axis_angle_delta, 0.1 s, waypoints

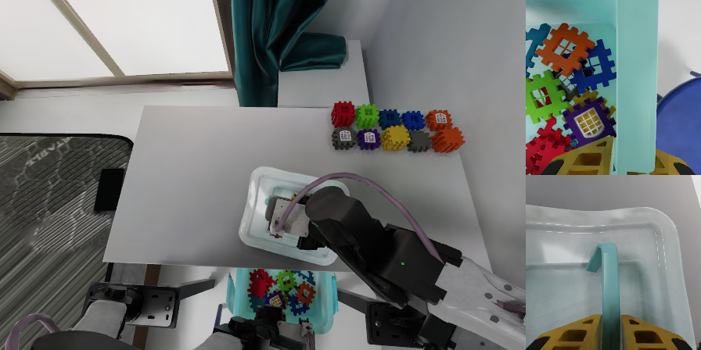R 215 -36 120, 47 50 -73, 88 -20 43, 11. L -32 -25 -79, 5 -36 -93, -100 -2 -4, 3. Camera 95 5 613, 36 5 -93, 6 -100 -3

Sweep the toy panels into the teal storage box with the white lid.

right position: 2.8 -8.2 -1.7; rotation: 0.37 0.73 -0.58 22.5; gripper: 0.0
left rotation: 0.29 -0.95 0.11 0.6; gripper: 0.0
